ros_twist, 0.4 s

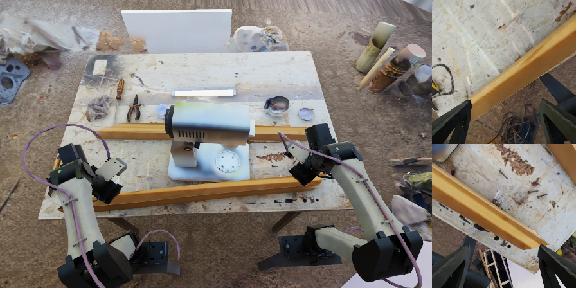R 231 -283 185, 25 0 -97, 61 -77 16, 70. L 197 387 182, 25 -1 -97, -58 -80 -14, 70. Camera -102 41 976, 49 -3 -87, -4 -100 1

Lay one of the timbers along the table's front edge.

right_twist: {linear: {x: -0.008, y: 0.014, z: -0.070}, angular: {x: -0.14, y: 0.22, z: 0.66}}
right_gripper: {position: 0.064}
left_twist: {linear: {x: -0.015, y: 0.006, z: -0.069}, angular: {x: 0.11, y: 0.20, z: -0.61}}
left_gripper: {position: 0.064}
